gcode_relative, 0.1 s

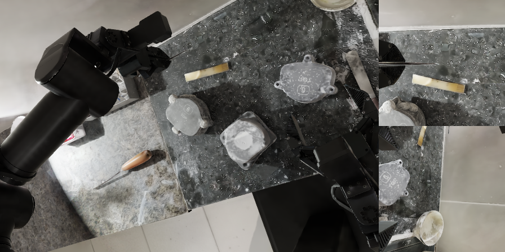R 279 -216 165, 83 14 -54, 16 -99 -2, 103. L 495 99 105, 1 0 -100, -100 -3 -1, 5. Camera 246 -295 851, 9 45 -89, -31 -83 -46

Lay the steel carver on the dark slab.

T2 G91 G1 X0.5 Y0.0 Z-6.1 A0.0 B0.0 C0.0 S0.0
